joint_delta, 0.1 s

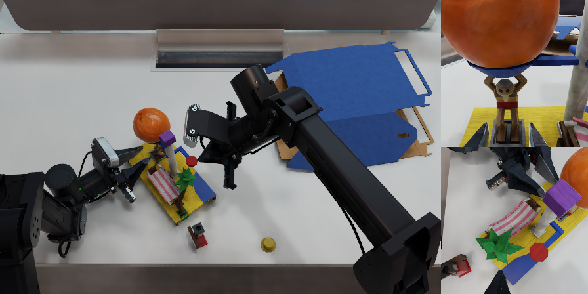R joints 32 125 127 -64 -32 -48, 394 49 197, 3 66 -75, 100 -4 0, 0. L joints 4 133 54 80 57 2, 478 197 69, 62 -79 -2, -79 -62 -1, 32. Camera -3 10 867, 53 1 -85, 1 -100 -1

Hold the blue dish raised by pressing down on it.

R508522519547555601501 L500500500500500500499
